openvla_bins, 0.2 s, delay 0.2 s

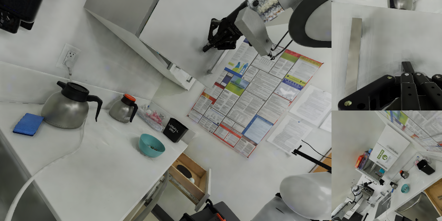R 151 -231 494, -54 23 81, -80 -42 -42, 1. Camera 381, 53 -83 -15

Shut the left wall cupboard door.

124 122 143 137 114 126 1
